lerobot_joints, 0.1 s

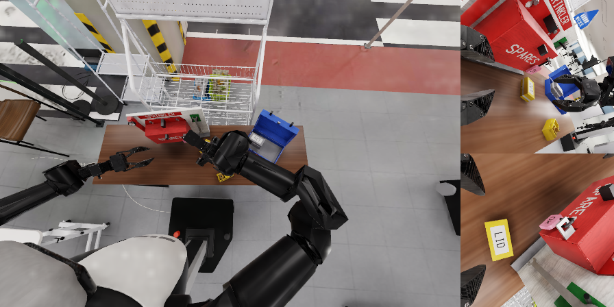R joints -68 -55 83 -117 -76 56 -8, 447 -119 141, 33 36 -87, 84 -54 10, 98. L joints -39 68 -87 -87 27 -41 -14, 416 149 149, 39 -88 -26, -87 -26 -41, 43. Camera 240 -253 854, 26 0 -97, 2 -100 0
{"right_j1.pos": -68.5, "right_j2.pos": -55.0, "right_j3.pos": 83.3, "right_j4.pos": -116.9, "right_j5.pos": -76.3, "right_j6.pos": 56.2, "right_j7.pos": -7.7, "right_grip.pos": 100, "left_j1.pos": -39.4, "left_j2.pos": 67.7, "left_j3.pos": -86.7, "left_j4.pos": -86.8, "left_j5.pos": 27.4, "left_j6.pos": -40.9, "left_j7.pos": -13.9, "left_grip.pos": 44}

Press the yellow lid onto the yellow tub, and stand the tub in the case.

{"right_j1.pos": -72.6, "right_j2.pos": -48.3, "right_j3.pos": 86.0, "right_j4.pos": -108.5, "right_j5.pos": -71.4, "right_j6.pos": 61.2, "right_j7.pos": 2.1, "right_grip.pos": 100, "left_j1.pos": -39.4, "left_j2.pos": 67.7, "left_j3.pos": -86.7, "left_j4.pos": -86.8, "left_j5.pos": 27.4, "left_j6.pos": -40.9, "left_j7.pos": -13.9, "left_grip.pos": 44}
